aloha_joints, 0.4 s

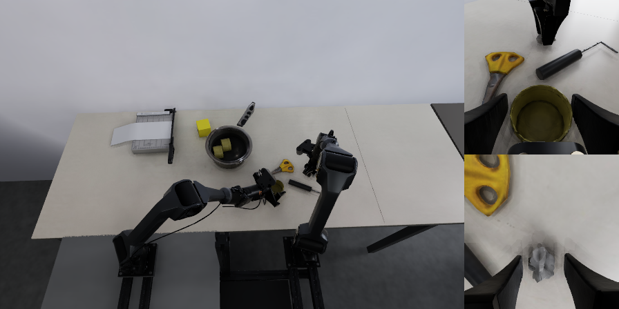R joints -16 117 -68 2 47 -60, 336 -416 24, -3 2 -100, 63 -78 -4, 49. L joints -63 137 -81 -3 -22 3, 262 -246 37, 38 -78 -50, -90 -44 0, 73. Camera -191 -31 1031, 53 -3 -85, -5 -100 0
[-1.096, 2.396, -1.419, -0.060, -0.392, 0.058, 0.74, -0.282, 2.042, -1.181, 0.040, 0.825, -1.039, 0.49]

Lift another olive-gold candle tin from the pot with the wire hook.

[-1.103, 2.391, -1.361, -0.063, -0.443, 0.069, 0.80, -0.223, 1.874, -1.102, -0.068, 0.841, -1.002, 0.50]
